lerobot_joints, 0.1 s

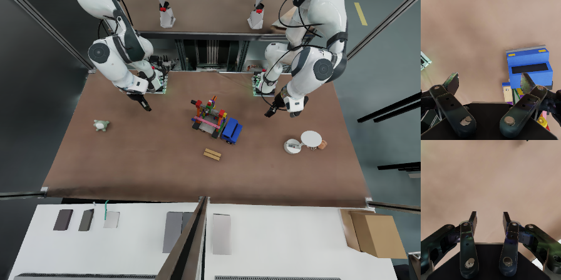R joints 24 -13 -4 -119 0 105 -106, 454 -351 375, -3 1 -100, 80 61 -2, 44. L joints -15 -9 0 -116 -8 100 -69, 454 367 365, -14 -7 -99, 82 -57 -8, 84. Camera 877 25 1053, -31 0 -95, -2 100 0
{"right_j1.pos": 24.3, "right_j2.pos": -13.1, "right_j3.pos": -3.9, "right_j4.pos": -118.6, "right_j5.pos": 0.0, "right_j6.pos": 104.6, "right_j7.pos": -105.7, "right_grip.pos": 52, "left_j1.pos": -14.7, "left_j2.pos": -9.4, "left_j3.pos": -0.2, "left_j4.pos": -115.9, "left_j5.pos": -8.0, "left_j6.pos": 100.0, "left_j7.pos": -69.1, "left_grip.pos": 100}

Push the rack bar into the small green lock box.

{"right_j1.pos": 23.7, "right_j2.pos": -16.1, "right_j3.pos": -4.4, "right_j4.pos": -123.2, "right_j5.pos": -1.5, "right_j6.pos": 107.9, "right_j7.pos": -106.4, "right_grip.pos": 52, "left_j1.pos": -14.7, "left_j2.pos": -9.4, "left_j3.pos": -0.2, "left_j4.pos": -115.9, "left_j5.pos": -8.0, "left_j6.pos": 100.0, "left_j7.pos": -69.1, "left_grip.pos": 100}
